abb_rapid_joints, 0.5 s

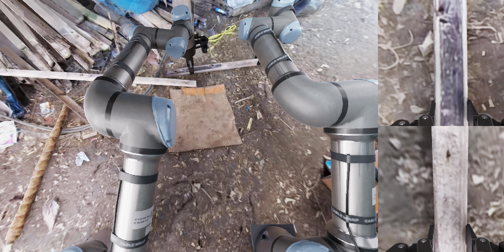R joints -86 -152 -38 -80 88 87, 869 -391 28, 0 -4 -100, -99 -12 0, 40. L joints -101 -152 -41 -75 82 72, 823 -23 14, 1 -14 -99, -99 -12 1, 39. Camera 148 7 748, 42 -1 -91, -2 -100 0
T_ROB_R: MoveAbsJ [-86.1,-151.8,-38.3,-79.9,87.7,86.6], vmax, fine, tool0;
T_ROB_R: g_MoveTo 39.8;
T_ROB_L: MoveAbsJ [-100.8,-152.4,-40.7,-74.7,82.2,71.8], vmax, fine, tool0;
T_ROB_L: g_MoveTo 38.9;

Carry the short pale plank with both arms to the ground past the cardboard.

T_ROB_R: MoveAbsJ [-86.2,-152.1,-38.7,-79.1,87.7,86.7], vmax, fine, tool0;
T_ROB_R: g_MoveTo 0.4;
T_ROB_L: MoveAbsJ [-100.8,-152.6,-41.2,-74.0,82.2,72.0], vmax, fine, tool0;
T_ROB_L: g_MoveTo 0.5;
